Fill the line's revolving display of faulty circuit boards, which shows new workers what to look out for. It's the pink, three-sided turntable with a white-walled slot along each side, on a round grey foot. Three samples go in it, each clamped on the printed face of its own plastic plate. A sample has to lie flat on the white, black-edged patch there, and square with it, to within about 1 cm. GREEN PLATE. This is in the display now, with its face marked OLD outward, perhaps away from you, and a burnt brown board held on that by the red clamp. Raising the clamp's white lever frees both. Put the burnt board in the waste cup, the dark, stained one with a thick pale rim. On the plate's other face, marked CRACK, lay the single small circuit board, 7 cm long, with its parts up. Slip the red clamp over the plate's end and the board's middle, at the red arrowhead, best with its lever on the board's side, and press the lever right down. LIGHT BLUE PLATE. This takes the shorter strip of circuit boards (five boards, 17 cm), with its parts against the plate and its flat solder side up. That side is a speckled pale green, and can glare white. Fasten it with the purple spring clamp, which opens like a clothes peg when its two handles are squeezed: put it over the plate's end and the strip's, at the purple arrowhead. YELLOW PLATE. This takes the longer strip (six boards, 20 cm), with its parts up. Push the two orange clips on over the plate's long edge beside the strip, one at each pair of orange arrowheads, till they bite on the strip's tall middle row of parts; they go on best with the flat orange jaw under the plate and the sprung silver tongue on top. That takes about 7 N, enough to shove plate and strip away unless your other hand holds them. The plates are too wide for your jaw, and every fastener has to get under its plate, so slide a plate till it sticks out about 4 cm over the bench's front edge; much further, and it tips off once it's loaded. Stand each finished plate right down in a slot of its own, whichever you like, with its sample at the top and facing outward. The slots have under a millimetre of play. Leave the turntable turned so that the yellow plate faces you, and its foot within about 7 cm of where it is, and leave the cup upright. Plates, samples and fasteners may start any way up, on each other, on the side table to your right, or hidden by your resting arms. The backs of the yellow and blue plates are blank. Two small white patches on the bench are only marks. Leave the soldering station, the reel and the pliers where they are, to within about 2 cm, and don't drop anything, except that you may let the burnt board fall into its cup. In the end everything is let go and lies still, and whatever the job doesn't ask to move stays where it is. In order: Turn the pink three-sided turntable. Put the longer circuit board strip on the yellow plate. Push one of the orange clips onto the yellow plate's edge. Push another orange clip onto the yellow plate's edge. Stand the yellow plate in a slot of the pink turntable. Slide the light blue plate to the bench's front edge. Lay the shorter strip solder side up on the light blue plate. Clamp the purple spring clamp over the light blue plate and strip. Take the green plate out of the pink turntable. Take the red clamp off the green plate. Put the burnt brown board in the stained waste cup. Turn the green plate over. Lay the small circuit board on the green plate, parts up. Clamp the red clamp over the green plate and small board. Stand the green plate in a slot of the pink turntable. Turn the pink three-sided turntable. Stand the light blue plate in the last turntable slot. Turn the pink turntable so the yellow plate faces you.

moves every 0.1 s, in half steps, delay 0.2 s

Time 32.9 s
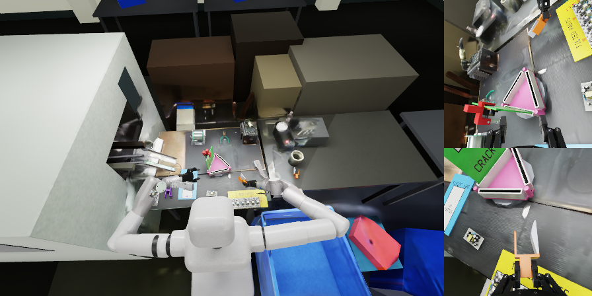C557 R525798375440571536577541549015e617726297 L459778378576550542492570429049e369761284

R387466473505460522490e481550551 L539510456520546505500
R385464473505460522490e474558557 L534508462520540501500
R396474471501466522490 L530506468518534501500
R408478472501470520490 L526508472514528501500
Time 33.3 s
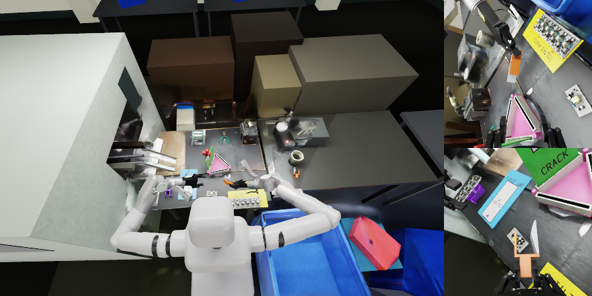C557 R502791369422559519554549569015e614733307 L467780369585549522468579449049e371763287

R423478481503476518490 L515502485508516501500
R431478484503478516490 L504502496
R460488492501488508490
R486496501
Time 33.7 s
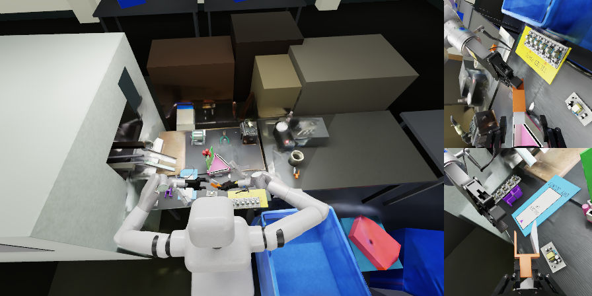C557 R486787363413549503533554577015e609740315 L470781365586548514461582458049e373764289

hold
hold
hold
hold
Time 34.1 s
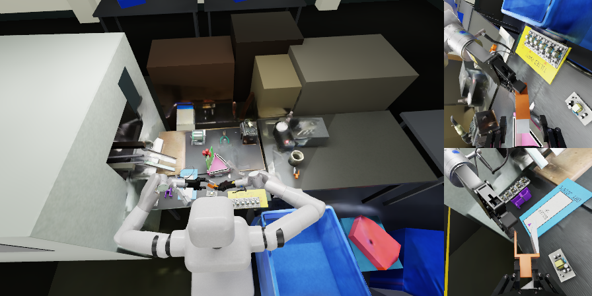C557 R485786363412548502531554578016e607741317 L470781365586548514461582458049e373765290

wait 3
L518508501500496500500
L532514502502492500500
L532510496
L524510498
L520510501
L520508503
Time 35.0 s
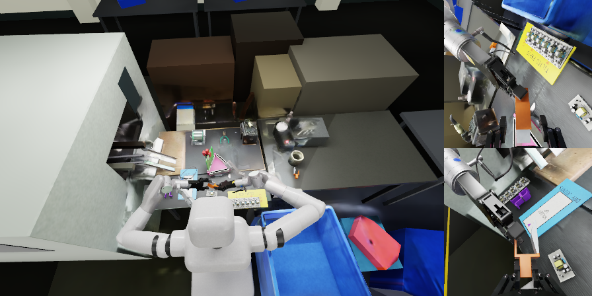C557 R485786363412548502531554578016e607741318 L475783365586549517462582458049e375768290

L512504503
L510502503
L512504505
L514506503
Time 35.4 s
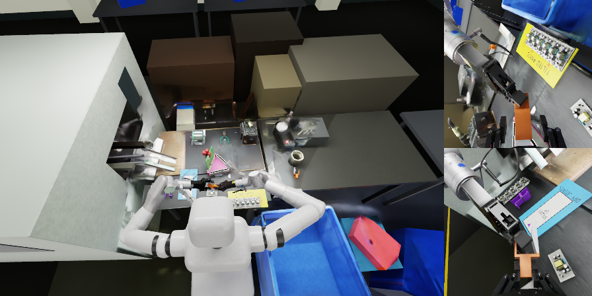C557 R485786363412548502531554578016e607741318 L477785366586548517462582458049e377770291

L514506503
L512504503
L506500502500498498460
L502498502500498498460
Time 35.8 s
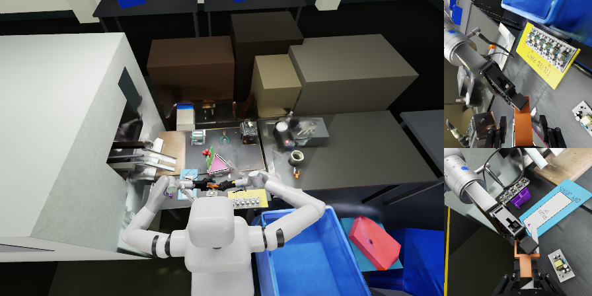C557 R485786363412548502531554578016e607741318 L480786366586548517462582458049e378771292

L500500500498498500463
L500498500500500500479
L500498500500500500479
L500498500500500500479
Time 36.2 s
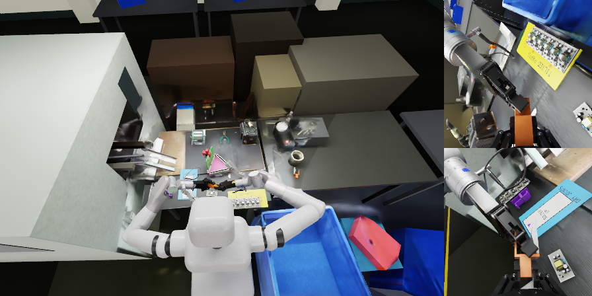C557 R485786363412548502531554578016e607741318 L480786366586548518463582457022e378771292

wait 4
R500500500500500500527
R500500500500500500527
R500500500500500500523
R500500500500500500507
hold
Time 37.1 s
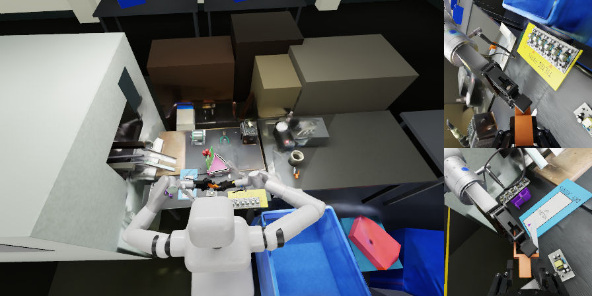C557 R485786363412548502531554578041e607741317 L480786366586548518463582457022e378771292

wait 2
R522488499
R544476499
R558468504
R558466504
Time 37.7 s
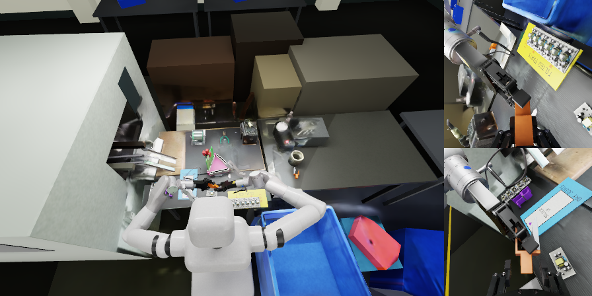C557 R488784362412548501530555578042e609739315 L480786366586548518463582457022e378771292

R536478504
R516490505
R502496502
hold
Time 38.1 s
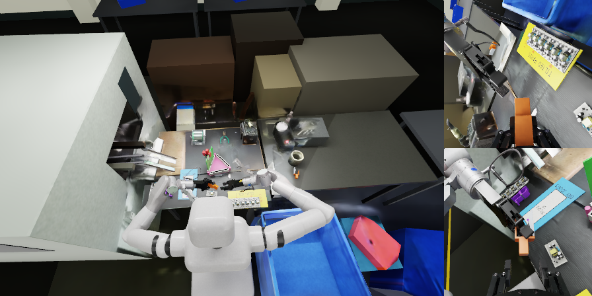C557 R495781363412548502531554578042e612735310 L480786366586548518463582457022e378771292

hold
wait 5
R500504496515508509500 L502500502511500477490
R499508492529514516500 L504500502523502451490
R501520478527516518500 L502512496520504443490
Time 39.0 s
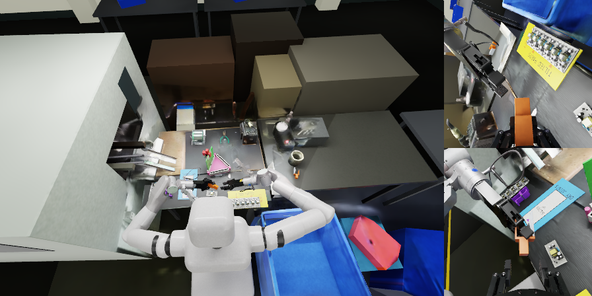C557 R495779364411545507531550581042e613734308 L481784367589541520468587462022e380773290

R501520478527516518500 L504512498518504443490
R501522478527518518500 L504508502517506447490
R499522478527518518500 L504504502515506451490
R500522476527516518500 L504500506508502470490
